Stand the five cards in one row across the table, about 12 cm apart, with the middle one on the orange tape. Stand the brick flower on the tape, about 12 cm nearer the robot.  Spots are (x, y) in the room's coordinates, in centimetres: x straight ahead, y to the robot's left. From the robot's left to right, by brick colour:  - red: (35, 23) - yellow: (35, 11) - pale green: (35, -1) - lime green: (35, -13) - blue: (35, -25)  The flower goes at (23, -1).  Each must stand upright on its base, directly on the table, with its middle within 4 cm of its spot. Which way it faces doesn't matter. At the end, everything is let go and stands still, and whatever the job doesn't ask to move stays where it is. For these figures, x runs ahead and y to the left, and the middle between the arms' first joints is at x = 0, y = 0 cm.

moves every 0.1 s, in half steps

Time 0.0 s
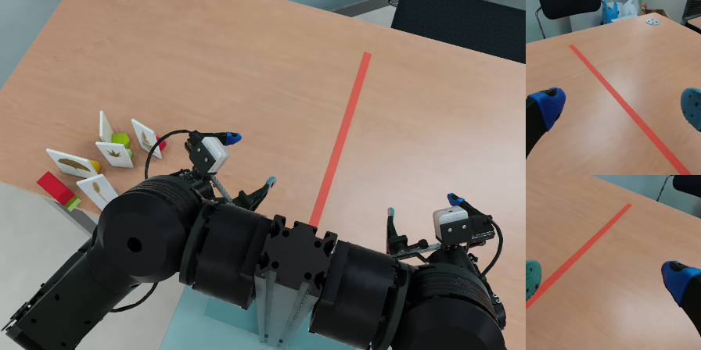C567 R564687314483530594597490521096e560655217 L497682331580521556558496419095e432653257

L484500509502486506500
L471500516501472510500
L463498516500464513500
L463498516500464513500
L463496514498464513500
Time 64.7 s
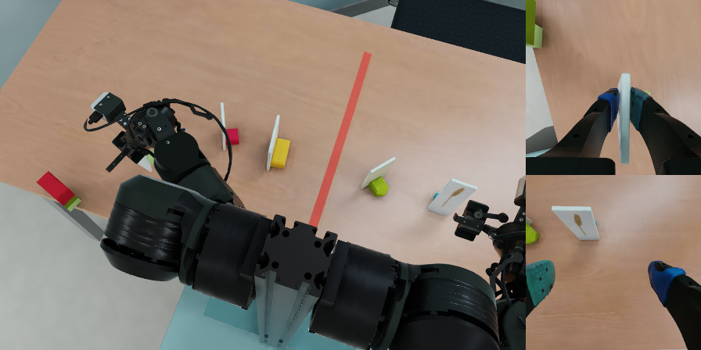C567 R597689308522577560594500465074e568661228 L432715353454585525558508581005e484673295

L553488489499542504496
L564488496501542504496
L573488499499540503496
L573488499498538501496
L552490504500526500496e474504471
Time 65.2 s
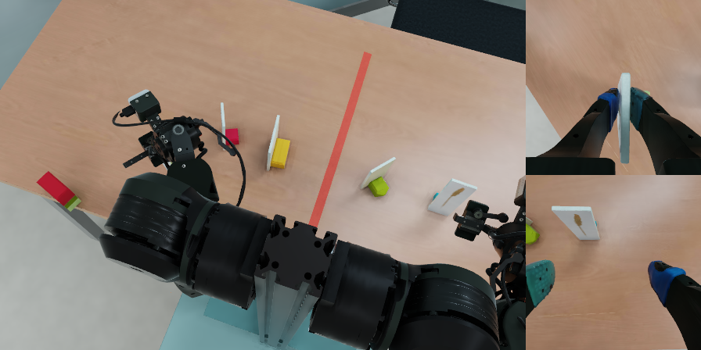C567 R597689308522577560594500465074e568661228 L448712352464585539581508558005e480676281

L550488505500524500496
L558484509501528502496
L561482512503528501496
L563480511500526500496e472502497
L564474510500524500496e462504506
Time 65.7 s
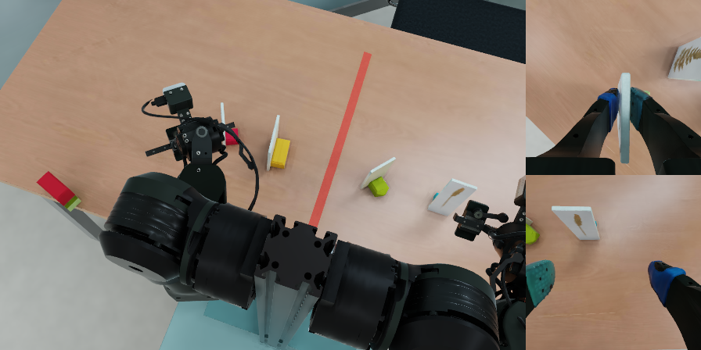C567 R597689308522577560594500465074e568661228 L462708354473585546592509538005e476677279

L566470516503526501496
L546480512502518499496
L558464517502520499496e482502529
L585446521501528502496e486500549
L593446528504532501496
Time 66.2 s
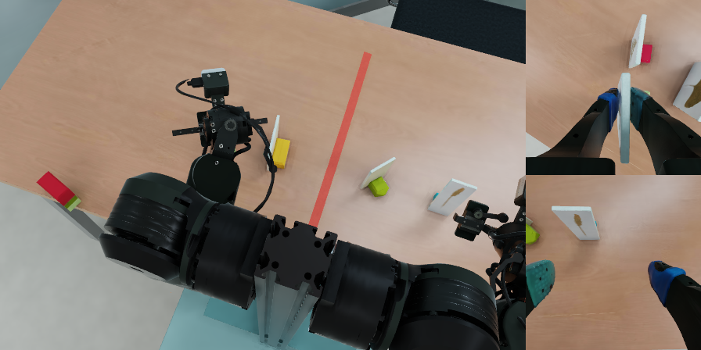C567 R597689308522577560594500465074e568661228 L479699358483585550598509518005e473677284

L582462526504528499496
L571474519502524499496
L550484511500516500496
L556492509499518498496
L564496510500524500496
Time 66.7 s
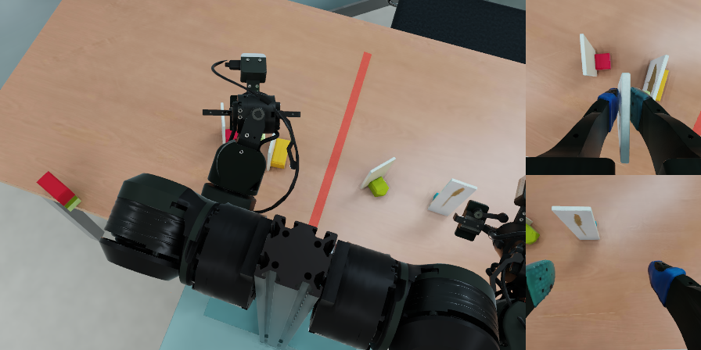C567 R597689308522577560594500465074e568661228 L494695361493585553600509500005e480676290

L578496512500528500496e495494535
L549496509502518499496e485496530
L542500507503518503496
L556506505501522502496
L573506504500528500496
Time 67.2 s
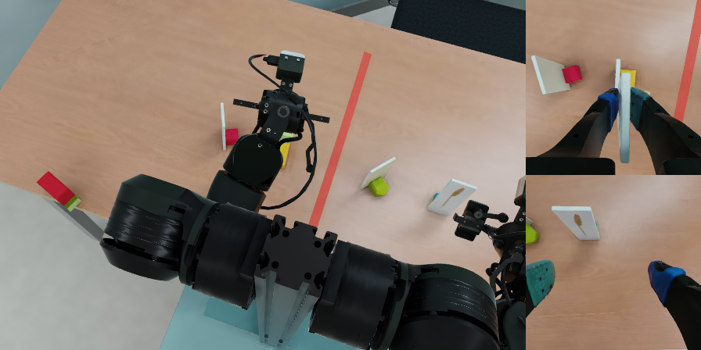C567 R597689308522577560594500465074e568661228 L510695362504584554598509480005e480675295

L573512499500528500496e494492532
L572520493500526500496e488492533
L566524495501526504496
L541516497501516502496
L535528493500512500496
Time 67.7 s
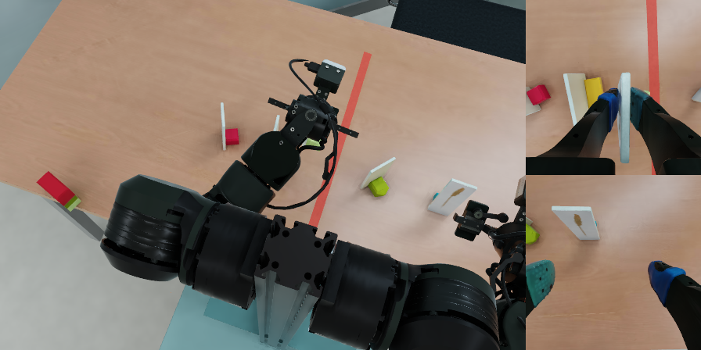C567 R597689308522577560594500465074e568661228 L525699361514584552592509461005e481673299

L543544490500514500496e490496516
L553558481498518501496e492494520
L525538494501512504496
L516544497501508504496
L516554497501506502496
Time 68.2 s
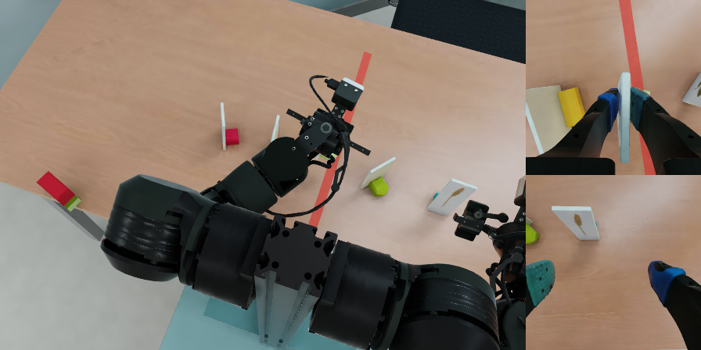C567 R597689308522577560594500465074e568661228 L534710359520583551587509452005e480673301

L516562491498506501496e500498506
L510540491e494496513
L498532501
L498528507
L498532501
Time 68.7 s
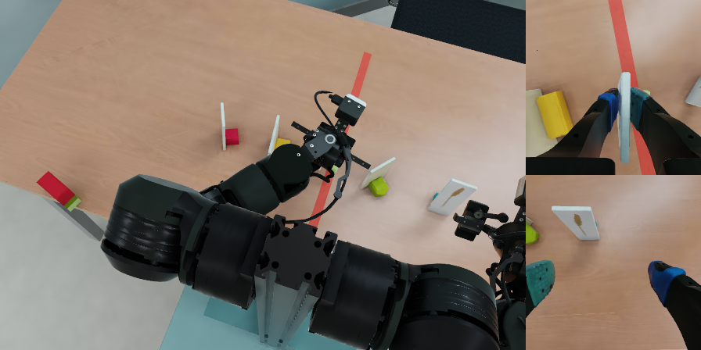C567 R597689308522577560594500465074e568661228 L536719357522584550585509449005e480673302

L501528497
L501522497498500501496e497496511
L499518498e494496515
L496514506
L496514508
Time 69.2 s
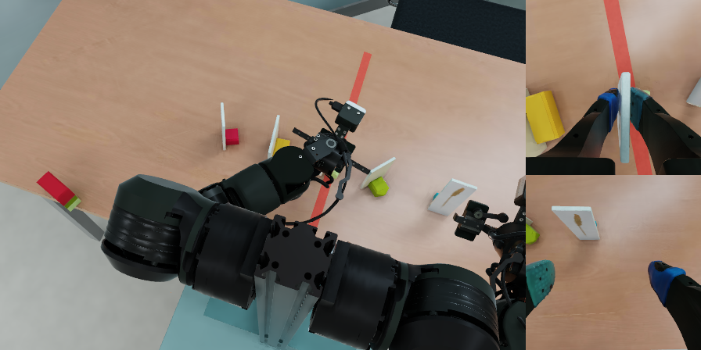C567 R597689308522577560594500465074e568661228 L537724357522584549585508448005e481672303

L497516503
L499514503
L501506502500500500529
L501502502500500500529
L501498502500500500521
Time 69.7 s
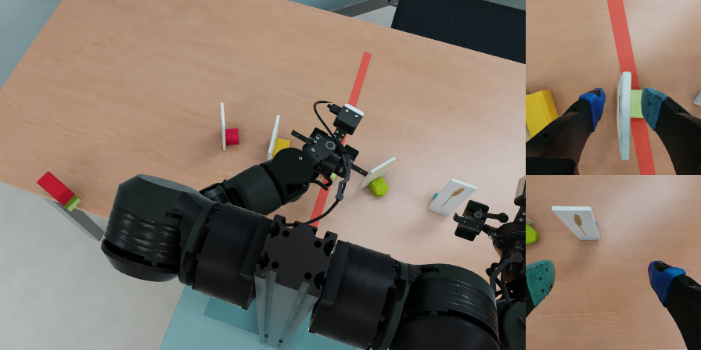C567 R597689308522577560594500465074e568661228 L536726357521584549585509449030e481672302

hold
hold
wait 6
L496478501
L492454501500498500500
L467434496504490499500
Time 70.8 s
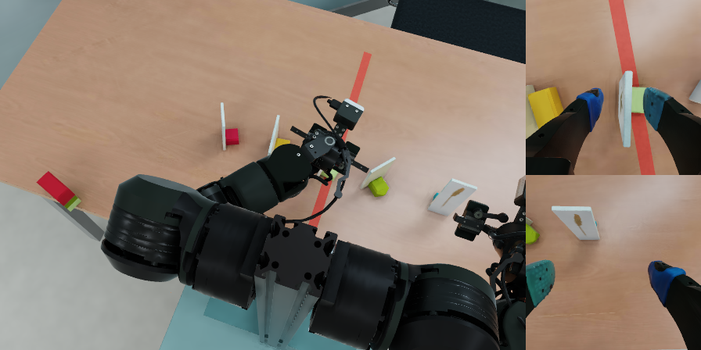C567 R597689308522577560594500465074e568661228 L535720357520585549586508450032e478672303

L439428488503482497500
L425456483503478497526
L427482482503478497526
L426496480501478497515
L449500485499486498500e482514451
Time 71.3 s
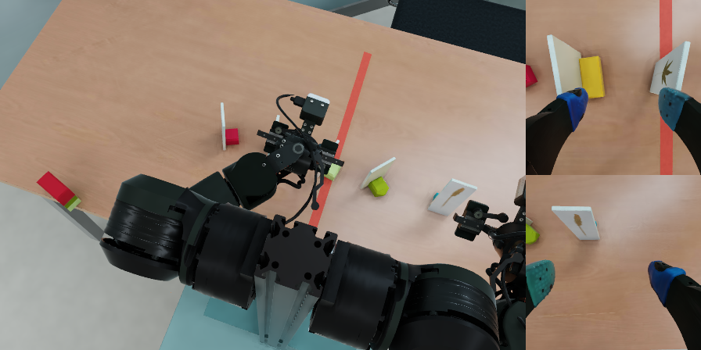C567 R597689308522577560594500465074e568661228 L518713354512583555594509466058e465674298

L449498487501486497500e491514442
L441500479499480496500
L422500479499476498500
L446498488500484500500
L448498488502484499500e497504446
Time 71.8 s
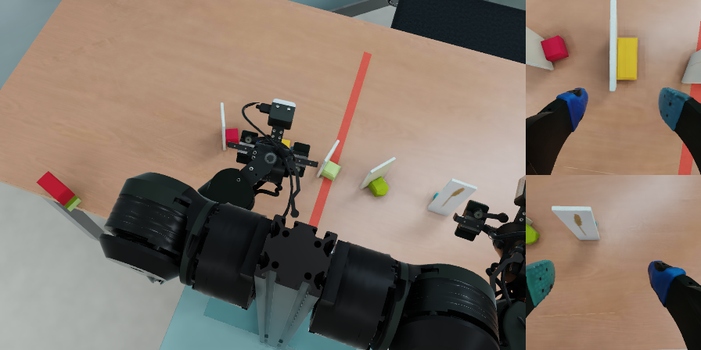C567 R597689308522577560594500465074e568661228 L504712351506582556598507479058e460676287

L436496485501480497500e501504432
L421500477499476496500
L445500486500484500500
L446496488503484501500e499496458
L437494487502480499500e502494449
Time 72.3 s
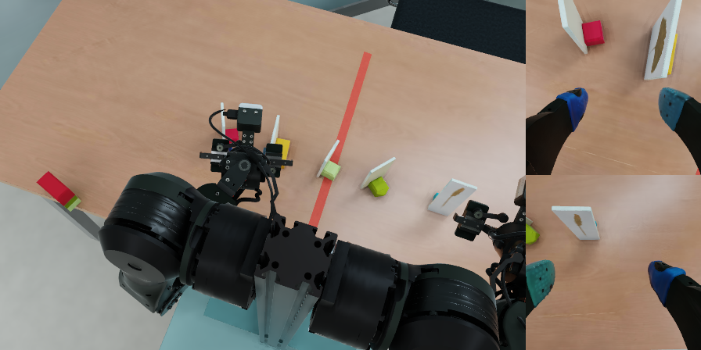C567 R597689308522577560594500465074e568661228 L490711348498582558600506495058e459676276

L422496481501476497500
L447496486502484499500
L445496486501484502500
L434496486502480499500e498490463
L419494484503476501500e500486456
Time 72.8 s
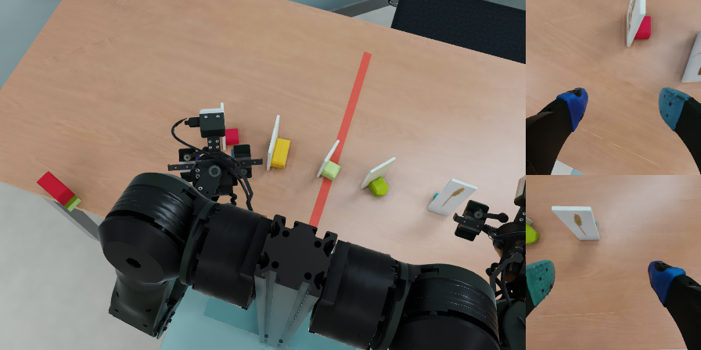C567 R597689308522577560594500465074e568661228 L474710345489581558599505512058e457673267

L444498485500484500500
L447496486502484499500
L436496485502480499500
L420496482503476501500
L446496488503484501500
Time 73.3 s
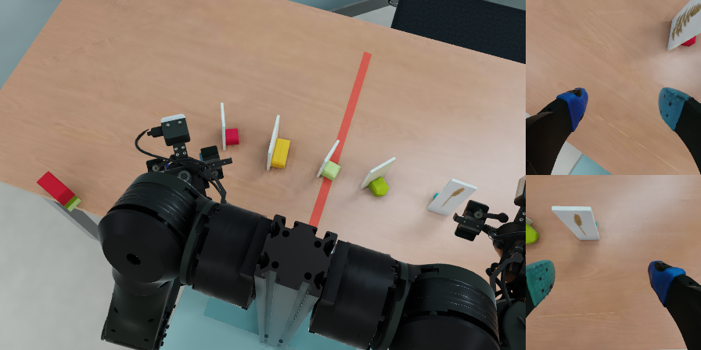C567 R597689308522577560594500465074e568661228 L460709341481580556596503527058e456671260

L443496487501484502500
L434496486503482501500
L417496483503478503500e501490479
L443498487501484502500e504494486
L445500486501482502500
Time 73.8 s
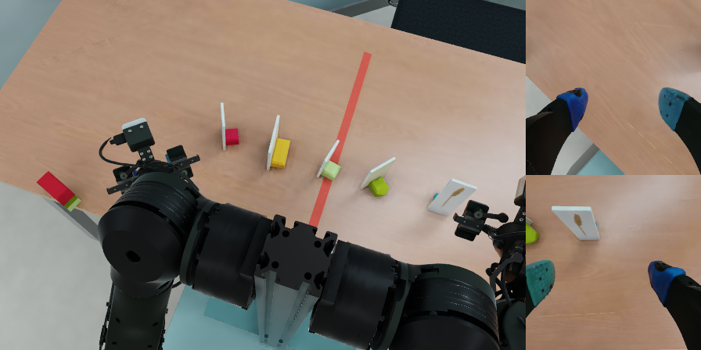C567 R597689308522577560594500465074e568661228 L445708339473579555591502541058e455669257

L436500483502480499500
L417500479501476502500
L442500483501484502500
L445500486501486502500
L436502483501482502500
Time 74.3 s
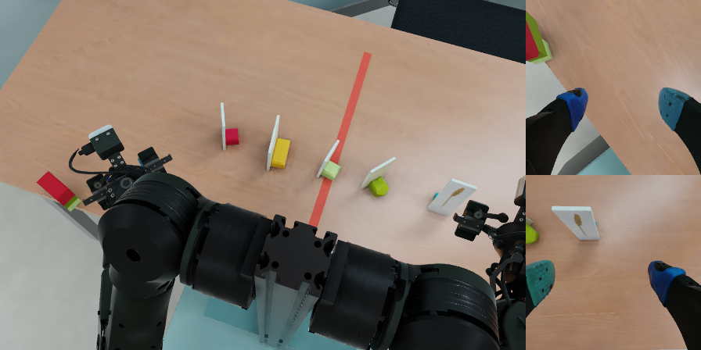C567 R597689308522577560594500465074e568661228 L431708336466579552584501554058e454668255

L418500481501476504500
L445502486501484502500
L443500487501484502500
L434502486503482501500
L423500483501478504500
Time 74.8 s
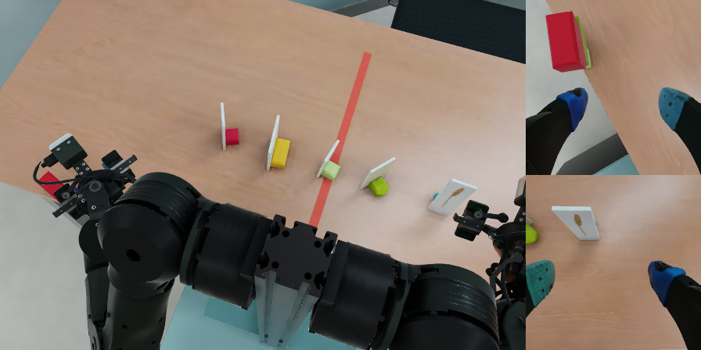C567 R597689308522577560594500465074e568661228 L416708332457577546574501567058e453668256

L445502486501484502500
L457504491501486502500
L461508492500488500500
L462508493502490499500
L466506492501490502500
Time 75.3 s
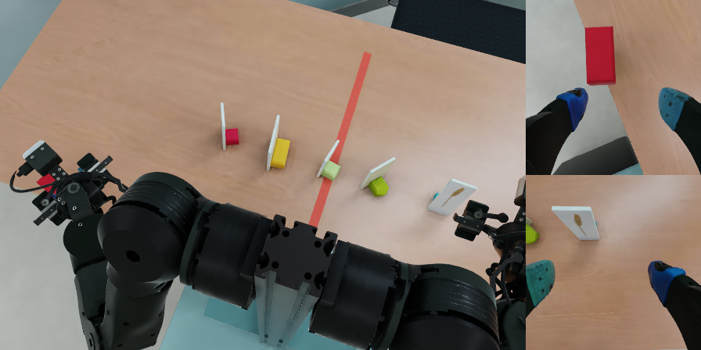C567 R597689308522577560594500465074e568661228 L406710330452577542567500575058e451668258

L475504494501492502500
L480502496
L480502496501494502500
L482504495
L482504497500494500500
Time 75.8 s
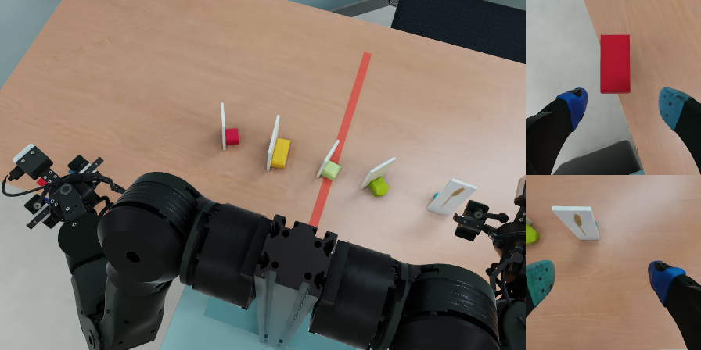C567 R597689308522577560594500465074e568661228 L401711329450577540563500578058e451669259

L482502495
L489500497
L495500497
hold
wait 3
L490518508
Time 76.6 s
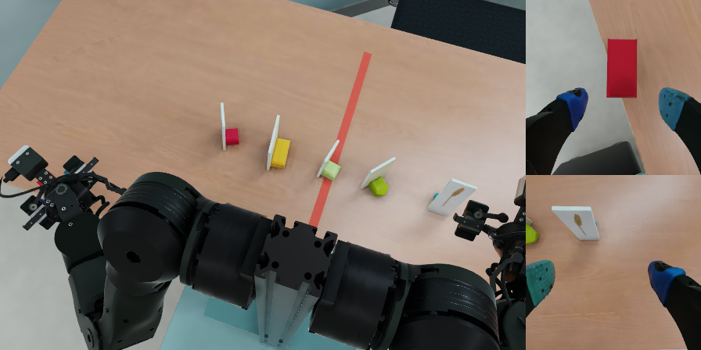C567 R597689308522577560594500465074e568661228 L399711329449577540562500579058e450669261

L483536514501502502500
L481550519
L481556519
L482550516
L485542513
